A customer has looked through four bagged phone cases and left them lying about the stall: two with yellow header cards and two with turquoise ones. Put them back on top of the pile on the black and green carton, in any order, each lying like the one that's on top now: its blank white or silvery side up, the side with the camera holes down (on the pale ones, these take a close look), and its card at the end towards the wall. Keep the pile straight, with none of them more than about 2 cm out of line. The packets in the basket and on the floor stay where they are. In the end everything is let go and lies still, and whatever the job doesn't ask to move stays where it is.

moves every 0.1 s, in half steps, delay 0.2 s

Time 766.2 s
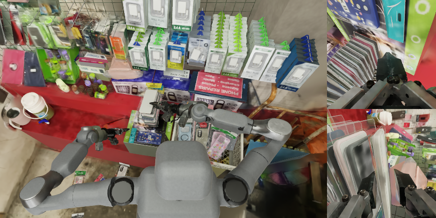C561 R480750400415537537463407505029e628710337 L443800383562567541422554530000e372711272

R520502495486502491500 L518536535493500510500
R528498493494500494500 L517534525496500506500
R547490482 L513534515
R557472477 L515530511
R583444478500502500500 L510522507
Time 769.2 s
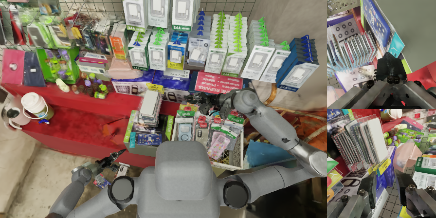C561 R527719390423552536453415521029e649700300 L439800349566540563456589490000e385711231

hold
L500508500500498492540
L502518500499494486540
L504536500499490476540
L510546501498488466521
L514552505496488468508
L519546513497490474500
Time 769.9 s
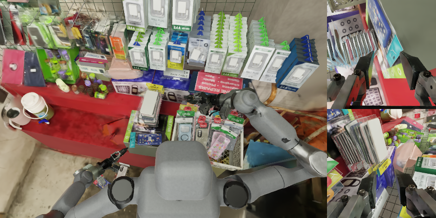C561 R527719390423552536453415521029e649700300 L441803349568530567469594489041e383714236

L527528523499494484500
L532516530500498492500e490528539
L530504531e493520528
L528502529
L521500519
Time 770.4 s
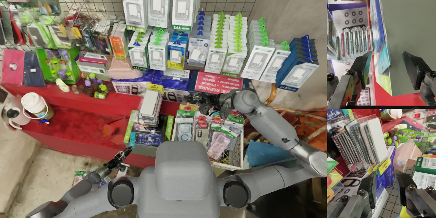C561 R527719390423552536453415521029e649700300 L446811354568520571486598486046e378722248

L515496513
L506498508
L502500504
hold
hold
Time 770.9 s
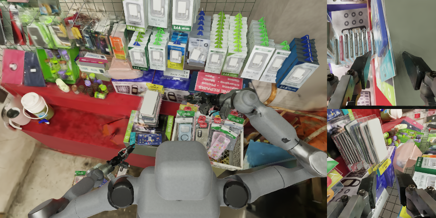C561 R527719390423552536453415521029e649700300 L450811358568520570486598486046e378725250

hold
hold
R500500500500500500514 L498500502500500500460
R500500500500500500514 L498500502500500500460
R500500500500500500511 L500496500500500500464
L500494496500500500483
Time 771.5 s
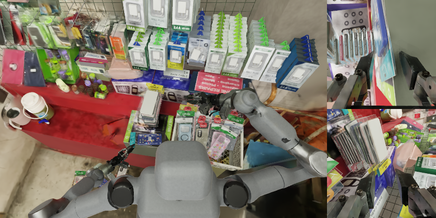C561 R527719390423552536453415521032e649700300 L450811358568519571486598486036e378725250

L500488492498500502484
L500482492498500502484
L499476490
L499472488
R496498500506500496500 L497468486
